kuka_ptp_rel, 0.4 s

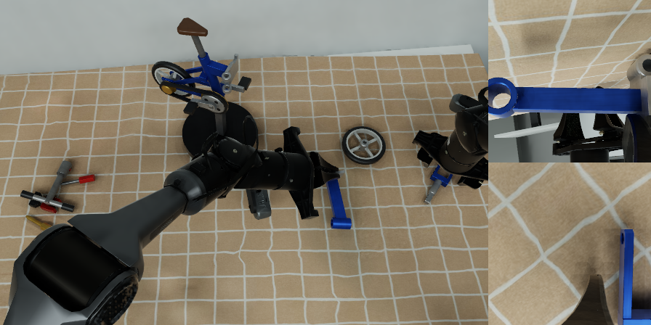R joints -8 109 -62 -15 35 47, 368 -383 18, 18 -18 -97, -68 -74 1, 58. L joints -39 128 -90 -75 30 -69, 356 -159 74, 16 -79 -59, 98 5 21, 5. Camera 12 26 776, 48 -6 -88, -13 -99 0

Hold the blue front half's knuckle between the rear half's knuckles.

R: GRIP(58.3)
L: PTP_REL {A1 -0.14, A2 0.82, A3 0.31, A4 -1.91, A5 -1.16, A6 2.24}
L: GRIP(0.0)
